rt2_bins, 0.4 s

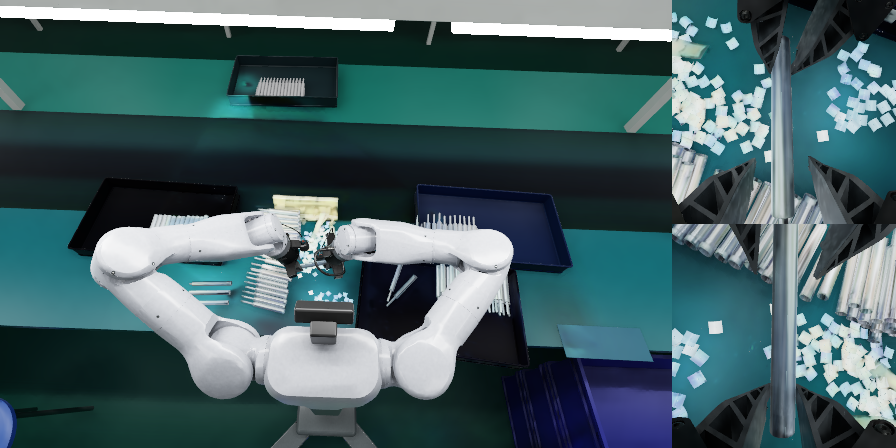R 346 20 112, 15 39 -91, 94 23 25, 15. L 326 99 127, 9 -31 -95, -96 -27 0, 36. Camera -124 -16 1130, 52 0 -85, 3 -100 2

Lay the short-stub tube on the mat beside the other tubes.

0 128 128 128 128 128 128 255 128 127 124 127 129 128 255
